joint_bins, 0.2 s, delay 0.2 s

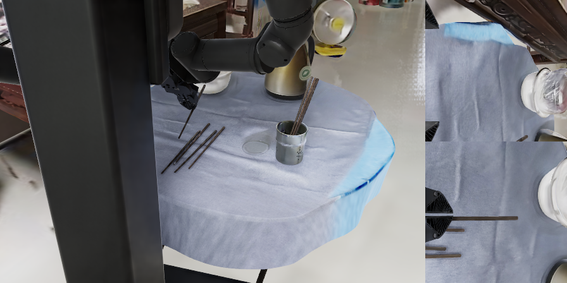R joints -24 -15 77 -88 -74 8 -71, 362 28 95, 58 -3 -81, 1 -100 4, 4. L joints 49 15 -3 -116 6 9 1, 256 231 127, 80 -10 -60, -15 -99 -3, 108. Camera -816 -412 729, 81 26 -52, 31 -95 0

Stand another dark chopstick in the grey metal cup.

134 106 132 106 150 113 120 0 128 128 128 128 128 128 128 255
